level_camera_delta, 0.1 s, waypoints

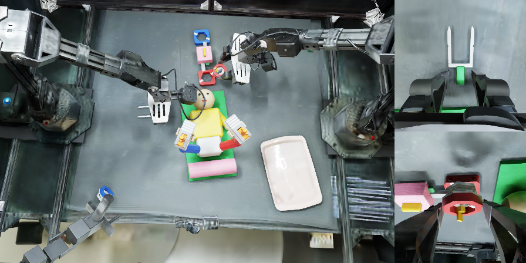R 88 843 448, -43 90 6, 1 7 -100, 44. L -111 896 329, 0 100 0, -7 0 100, 35. Camera 909, 1 96 28, 100 -1 0

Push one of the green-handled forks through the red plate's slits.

R467495501495516509456 L497503501500499502498
